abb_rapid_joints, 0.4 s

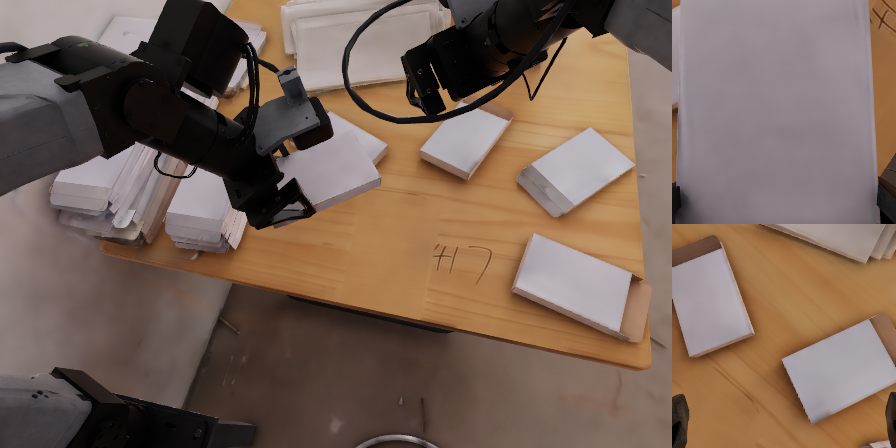R joints 32 121 120 -56 -4 -7, 446 -21 191, 41 34 -84, 64 -77 0, 97. L joints -18 87 66 -45 19 33, 314 148 133, 26 -42 -87, -83 -56 3, 86. Camera 63 1 546, 43 18 -88, 20 -98 -10
T_ROB_R: MoveAbsJ [31.5,120.9,119.7,-56.3,-4.4,-6.8], vmax, fine, tool0;
T_ROB_R: g_MoveTo 97.2;
T_ROB_L: MoveAbsJ [-18.3,87.1,65.9,-45.4,18.5,32.9], vmax, fine, tool0;
T_ROB_L: g_MoveTo 86.2;

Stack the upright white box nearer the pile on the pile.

T_ROB_R: MoveAbsJ [36.3,131.3,123.4,-52.7,-5.2,-9.4], vmax, fine, tool0;
T_ROB_R: g_MoveTo 97.9;
T_ROB_L: MoveAbsJ [-12.5,77.1,58.8,-43.5,10.6,18.3], vmax, fine, tool0;
T_ROB_L: g_MoveTo 83.3;
